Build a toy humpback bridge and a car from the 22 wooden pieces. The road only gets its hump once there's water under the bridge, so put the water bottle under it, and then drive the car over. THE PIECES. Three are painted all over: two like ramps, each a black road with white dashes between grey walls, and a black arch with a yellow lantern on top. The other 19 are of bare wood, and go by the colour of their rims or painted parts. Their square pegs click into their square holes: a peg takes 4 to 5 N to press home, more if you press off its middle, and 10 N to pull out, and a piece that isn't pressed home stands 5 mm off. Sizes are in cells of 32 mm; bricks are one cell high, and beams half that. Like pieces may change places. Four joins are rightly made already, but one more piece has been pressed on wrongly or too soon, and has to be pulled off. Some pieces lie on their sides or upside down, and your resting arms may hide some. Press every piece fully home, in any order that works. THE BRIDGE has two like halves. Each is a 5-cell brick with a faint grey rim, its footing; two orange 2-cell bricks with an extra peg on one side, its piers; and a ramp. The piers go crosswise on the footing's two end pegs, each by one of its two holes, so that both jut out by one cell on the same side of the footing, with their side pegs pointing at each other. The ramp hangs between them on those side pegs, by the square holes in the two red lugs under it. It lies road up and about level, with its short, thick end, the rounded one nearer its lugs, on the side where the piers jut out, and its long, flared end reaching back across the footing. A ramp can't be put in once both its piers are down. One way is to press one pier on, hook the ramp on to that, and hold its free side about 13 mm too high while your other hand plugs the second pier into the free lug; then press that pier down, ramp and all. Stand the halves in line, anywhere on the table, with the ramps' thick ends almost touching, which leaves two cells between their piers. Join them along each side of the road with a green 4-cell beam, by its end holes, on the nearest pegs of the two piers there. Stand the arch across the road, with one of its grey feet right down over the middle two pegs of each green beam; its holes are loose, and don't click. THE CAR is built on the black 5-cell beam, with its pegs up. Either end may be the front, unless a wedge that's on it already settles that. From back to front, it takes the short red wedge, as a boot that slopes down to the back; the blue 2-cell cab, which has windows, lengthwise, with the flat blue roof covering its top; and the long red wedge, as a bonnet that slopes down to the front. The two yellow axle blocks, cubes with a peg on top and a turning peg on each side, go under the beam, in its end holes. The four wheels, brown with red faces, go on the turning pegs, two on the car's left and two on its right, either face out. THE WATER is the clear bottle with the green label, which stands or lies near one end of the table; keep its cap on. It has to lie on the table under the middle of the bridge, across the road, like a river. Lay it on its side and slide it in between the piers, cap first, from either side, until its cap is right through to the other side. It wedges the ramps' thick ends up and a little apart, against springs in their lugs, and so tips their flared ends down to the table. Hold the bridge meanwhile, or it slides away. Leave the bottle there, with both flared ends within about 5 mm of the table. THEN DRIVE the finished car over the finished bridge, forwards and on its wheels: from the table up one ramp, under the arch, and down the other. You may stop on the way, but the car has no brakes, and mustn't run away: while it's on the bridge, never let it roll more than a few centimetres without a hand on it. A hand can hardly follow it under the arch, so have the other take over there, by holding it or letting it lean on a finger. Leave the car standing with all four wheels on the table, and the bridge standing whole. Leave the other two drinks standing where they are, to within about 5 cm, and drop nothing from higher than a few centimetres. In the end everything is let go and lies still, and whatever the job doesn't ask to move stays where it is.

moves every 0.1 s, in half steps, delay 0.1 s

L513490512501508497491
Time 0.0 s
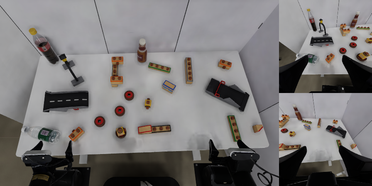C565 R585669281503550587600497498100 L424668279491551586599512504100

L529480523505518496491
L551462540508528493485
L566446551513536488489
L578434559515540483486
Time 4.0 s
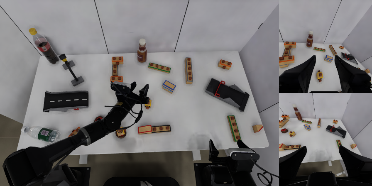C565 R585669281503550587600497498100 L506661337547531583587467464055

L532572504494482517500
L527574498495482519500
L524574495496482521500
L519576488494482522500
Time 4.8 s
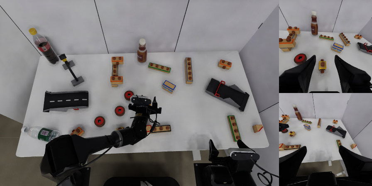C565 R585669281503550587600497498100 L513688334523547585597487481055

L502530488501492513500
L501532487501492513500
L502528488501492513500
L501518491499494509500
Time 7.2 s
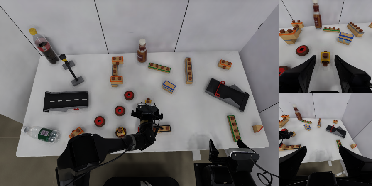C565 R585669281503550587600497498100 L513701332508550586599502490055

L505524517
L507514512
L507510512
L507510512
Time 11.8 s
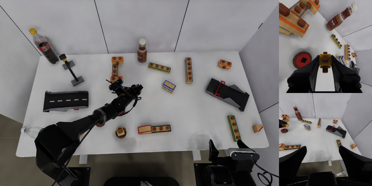C565 R585669281503550587600497498100 L497695353535560572571433521031

L437476521498476484490
L480494493490494485490
L519512466481512486490
L542524444473526487490
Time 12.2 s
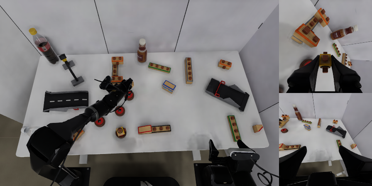C565 R585669281503550587600497498100 L489693356533559574561427531031

L553526433471532486490
L547522431469530487490
L539516432469526487490
L495502465477504486490
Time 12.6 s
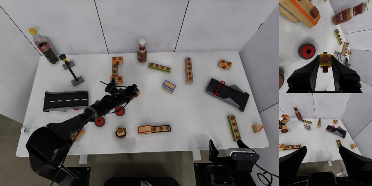C565 R585669281503550587600497498100 L498697346549567556561428533031

L454488499484484487490
L444482516491476489490
L438484512486472486490
L432488502483472485490
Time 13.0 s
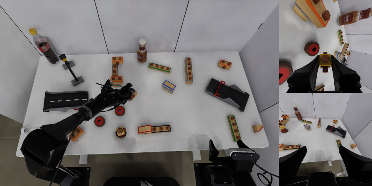C565 R585669281503550587600497498100 L492696346550569553553428544031

L435494483473474481490
L439498471466478479490
L445502460462480481490
L446504453460482482490
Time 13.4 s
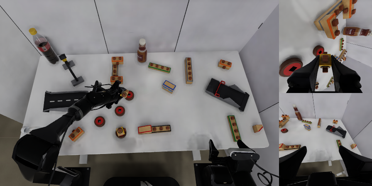C565 R585669281503550587600497498100 L481695344549571550538431562031

L448504446460480482490
L449504443460480482490
L449504443459478484490
L450504441460478486490
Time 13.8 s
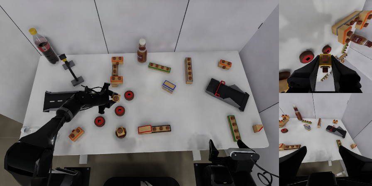C565 R585669281503550587600497498100 L472695337550577540523444579031

L453504437458478487490
L454504435459476489490
L456504434458476491490
L455504432458474491490
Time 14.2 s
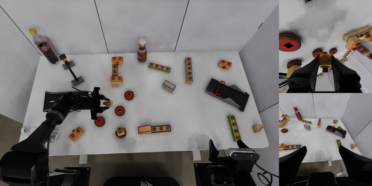C565 R585669281503550587600497498100 L463695328551581529508462592031

L459504432460476492490
L466502438465478493490
L475502450472482494490
L483500457477486496490
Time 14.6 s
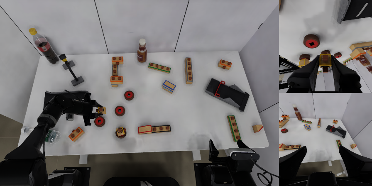C565 R585669281503550587600497498100 L456695319550585519494482598031

L487500462481488497490
L488500466484490498490
L491500471486492497490
L495500478488496498490
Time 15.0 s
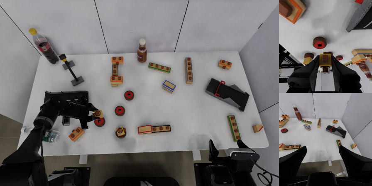C565 R585669281503550587600497498100 L453695315549586514487492599031

L497500477490496497490
L497500477490494497490
L495500476490494497490
L497500477490494497490
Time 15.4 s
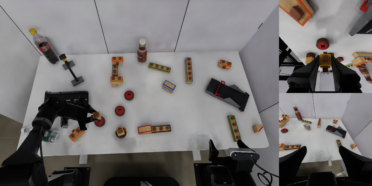C565 R585669281503550587600497498100 L452695313549587511483497599031

L500500483492498497490
L504500488
L504500490
L505500491
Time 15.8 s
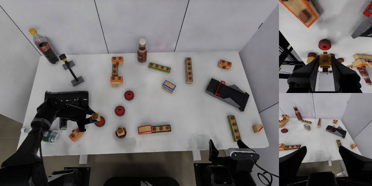C565 R585669281503550587600497498100 L451695311549587509482500598031

L503500492
L503500492
L504500494
L506500493
L506500493
L506500493
L506500493
L504500494
L504502494
L504500494
L504500494
L502500495
L503500497
L503500497
L505500496
L503500497
L503500497
L503500497
L506508498500502500490
L509514501
L508514503501502502490
L507516506
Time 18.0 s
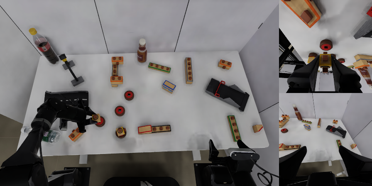C565 R585669281503550587600497498100 L451696310549587508482501598031

L505520507
L502524506
L502524504
L502516506
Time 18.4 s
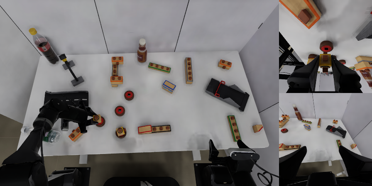C565 R585669281503550587600497498100 L452698310548587507483501598031

L504510505
L504506505
L504506505
L504506505
L502504506
L504504505
L504504505
L504504505
L504504505
L504504505
L504504505
